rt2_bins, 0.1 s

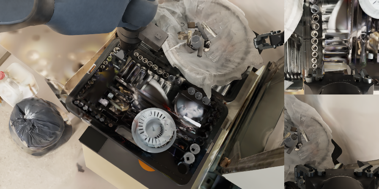R 674 -265 231, 54 -8 -84, 43 -83 36, 103. L 556 101 24, 1 0 -100, -96 28 0, 58. Camera 143 51 870, 36 -4 -93, 29 -95 15

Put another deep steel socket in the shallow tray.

0 128 128 128 128 128 128 0 127 127 125 128 128 128 142
